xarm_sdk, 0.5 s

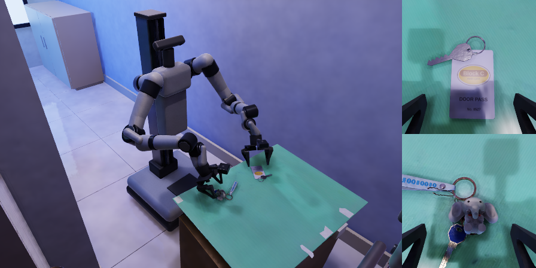R 579 -215 36, 48 23 -85, 41 -91 -1, 89. L 604 44 37, 49 -36 -79, -59 -81 1, 90. Base. Camera 1149 -867 907, -59 58 -56, 70 71 0
right.set_servo_cartesian([578.9, -215.1, 36.3, -179.1, -32.2, 23.5])
right.set_gripper_position(838)
left.set_servo_cartesian([603.7, 43.6, 36.9, 179.6, -37.6, -36.0])
left.set_gripper_position(847)
base.move(0.0, 0.0, 0.0)

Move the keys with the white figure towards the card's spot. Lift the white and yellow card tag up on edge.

right.set_servo_cartesian([587.4, -222.3, 29.2, -180.3, -32.3, 23.7])
left.set_servo_cartesian([610.9, 36.9, 32.6, 179.6, -37.7, -36.3])
left.set_gripper_position(845)
base.move(-0.3, -0.2, 0.0)
